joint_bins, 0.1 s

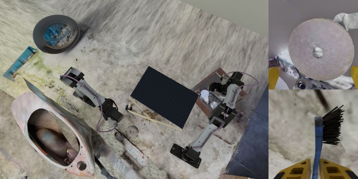R joints 85 88 47 -46 1 36, 25 -150 37, 1 7 -100, 75 -66 -3, 11. L joints 176 142 127 -66 -7 -17, -518 414 48, -17 -12 -98, -24 97 -7, 94. Camera 175 113 1259, -31 -18 -93, -50 86 0

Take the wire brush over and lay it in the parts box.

126 115 126 135 128 101 0 122 105 106 131 121 131 255
